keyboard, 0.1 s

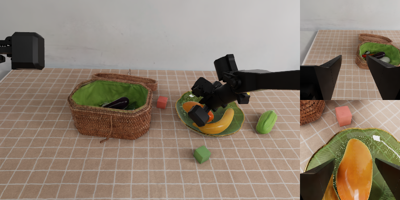R 183 466 502, -38 82 43, 62 -12 78, 81. L -281 198 356, -3 63 78, 100 1 4, 50. Camera 511, 2 65 76, 100 -3 0

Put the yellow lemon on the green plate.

R> r8 s1
